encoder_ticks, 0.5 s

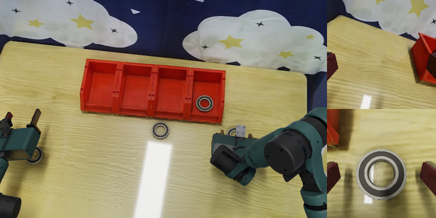R joints -147 -119 128 -109 65 46 151, 451 -207 32, 61 -2 -79, -2 -100 0, 77. L joints -53 -97 107 -142 22 38 -25, 408 414 123, 94 -1 -35, 10 -95 30, 86. Camera 60 -32 1170, 37 4 -93, 12 -99 0
381,699,3507,805,2789,2575,3761,77,1444,944,3260,431,2301,2479,1766,86

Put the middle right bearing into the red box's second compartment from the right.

334,719,3493,835,2771,2587,3733,42,1444,944,3260,431,2301,2479,1766,86
